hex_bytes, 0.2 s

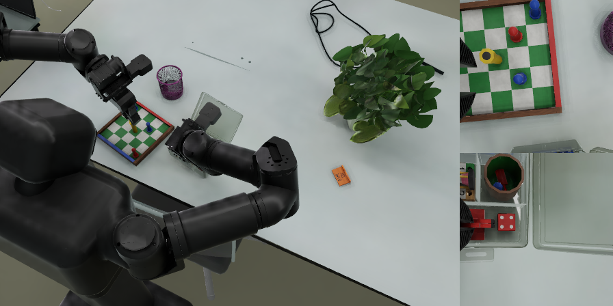R -71 1171 682, 20 94 28, 80 1 -60, 4. L -304 1111 789, 8 99 6, 70 -2 -71, 25. Camera 1236, 0 86 51, 100 0 0

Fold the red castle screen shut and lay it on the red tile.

8078037FD800800800FFF800800800800800800BCE
